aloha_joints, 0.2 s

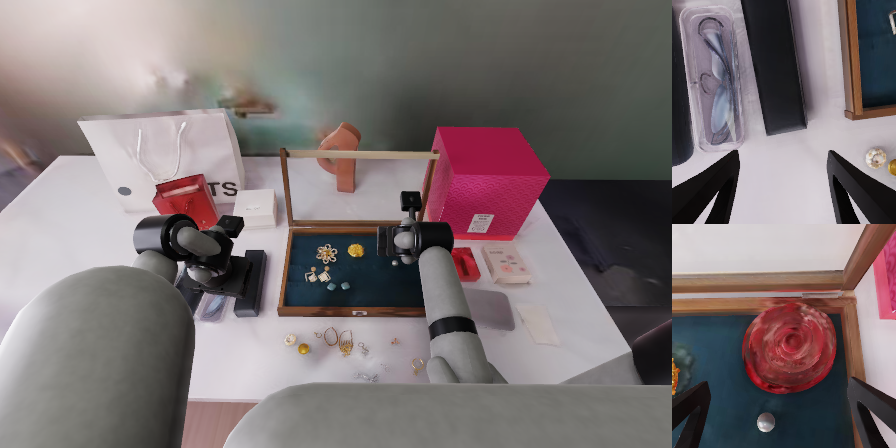R joints 9 -15 -6 -98 -16 54 1, 595 -93 69, 65 2 -76, 1 -100 -2, 89. L joints 12 34 10 -129 52 89 19, 431 270 123, 31 -4 -95, -14 -99 0, 56. Torso joints 699. Base. Camera 63 62 677, 70 1 -72, 1 -100 0
[0.211, 0.587, 0.174, -2.255, 0.907, 1.556, 0.336, 0.62, 0.165, -0.266, -0.099, -1.711, -0.272, 0.947, 0.021, 0.99, 0.699, 0.000, 0.000, 0.000]

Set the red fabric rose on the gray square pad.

[0.211, 0.587, 0.174, -2.255, 0.907, 1.556, 0.336, 0.62, 0.164, -0.290, -0.087, -1.711, -0.324, 0.946, 0.003, 0.99, 0.699, 0.000, 0.000, 0.000]
